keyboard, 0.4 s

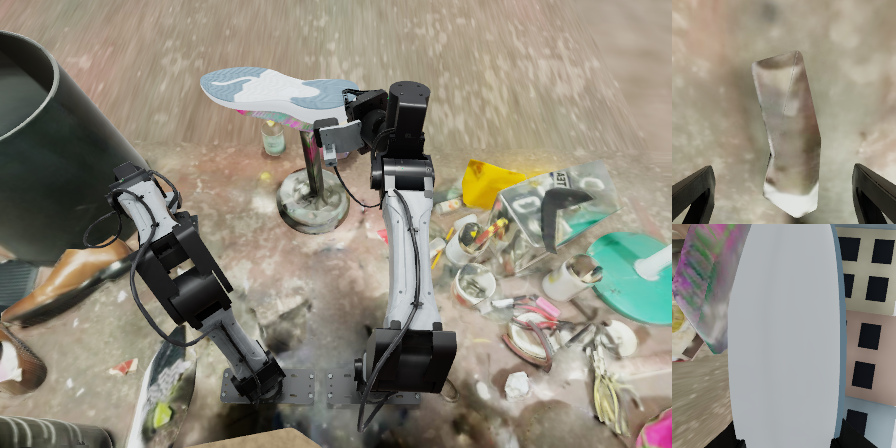R 34 511 544, -44 24 87, -20 -97 17, 29. L -359 830 411, -4 100 6, 97 2 23, 81. Camera 916, 2 87 49, 100 -2 0

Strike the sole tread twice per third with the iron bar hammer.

R> x29 L> x1
